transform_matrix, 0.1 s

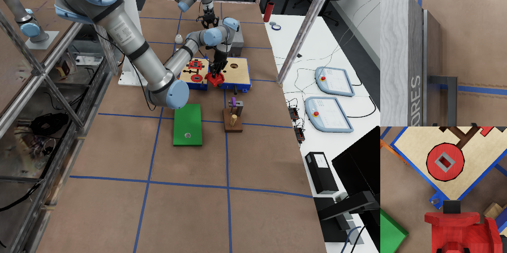R 521 -168 163, -12 -8 -99, 74 66 -15, 29. L 503 420 116, 24 0 -97, -97 -2 -24, 42. Camera 421 -1147 986, -3 58 -82, 100 6 1
right matrix: -0.665 0.737 -0.124 0.521 0.747 0.660 -0.083 -0.168 0.020 -0.148 -0.989 0.163; gripper: 0.029
left matrix: 0.024 -0.971 0.238 0.503 -1.000 -0.024 0.003 0.420 0.003 -0.238 -0.971 0.116; gripper: 0.042

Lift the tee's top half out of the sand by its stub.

right matrix: -0.589 0.796 -0.140 0.530 0.808 0.584 -0.080 -0.193 0.018 -0.160 -0.987 0.168; gripper: 0.000
